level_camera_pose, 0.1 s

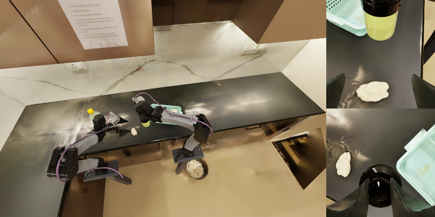R -147 761 480, -47 63 62, 78 -3 62, 26. L -262 833 428, 92 20 35, 37 -6 -93, 86. Camera 971, 0 82 57, 100 0 0
R463690370453563562578497562026 L435708357592520535537494407086

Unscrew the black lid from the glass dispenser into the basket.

R459687368452559565581500559000 L440707359595517525526498403087
